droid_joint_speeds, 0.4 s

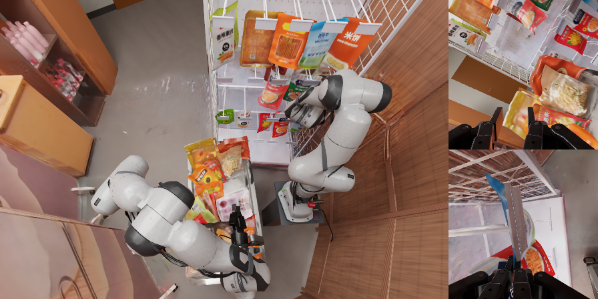R joints -17 23 5 -147 24 187 68, 482 -539 121, 27 -8 -96, -93 25 -28, 5. L joints -124 41 -6 -104 54 72 -94, -84 -62 272, 99 2 -11, -9 -48 -87, 35. Camera -244 9 1275, 42 -3 -91, -5 -100 1

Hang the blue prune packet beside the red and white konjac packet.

[0.04, 0.03, -0.04, 0.05, 0.00, -0.02, 0.01, 1.00, 0.00, 0.00, 0.00, 0.00, 0.00, 0.00, 0.00, 0.61]
